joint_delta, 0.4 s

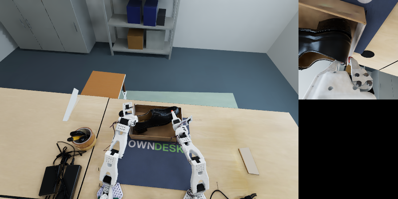R joints -20 33 -8 -13 11, 379 -90 78, 94 24 -24, -17 -27 -95, 39. L joints 9 34 -58 80 120, 316 134 96, 55 -10 -83, -18 96 -23, 13. Camera -76 33 766, 63 2 -78, 7 -100 3

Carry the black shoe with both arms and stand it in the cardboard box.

R500507495488493461 L503495483493498487
